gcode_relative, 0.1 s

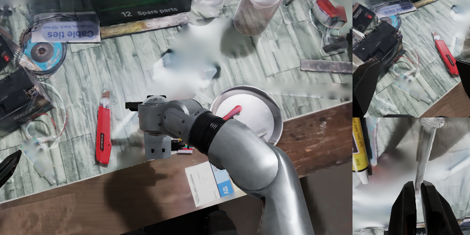R 328 38 37, 30 5 -95, -5 100 3, 6. L 219 290 190, 75 -28 -59, -32 -95 5, 82. Camera 159 1 713, 22 -1 -98, 3 -100 1

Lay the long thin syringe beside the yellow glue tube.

T1 G91 G1 X-0.5 Y1.2 Z-2.7 A0.0 B0.0 C0.0 S0.0
T2 G91 G1 X0.0 Y0.0 Z0.0 A0.0 B0.0 C0.0 S81.8
